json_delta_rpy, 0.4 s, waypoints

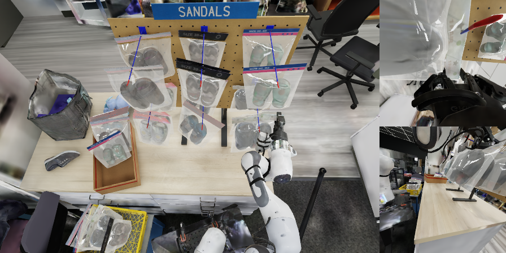R 441 -572 456, 85 -50 -15, 15 -4 99, 46. Camera 10 -1 1447, 48 -12 -87, -35 -94 -6

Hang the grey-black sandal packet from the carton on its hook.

{"arm": {"position": {"x": 13.4, "y": -7.7, "z": 1.1}, "rotation": {"roll": -0.2, "pitch": 0.2, "yaw": -0.2}, "grip": 0.14}}
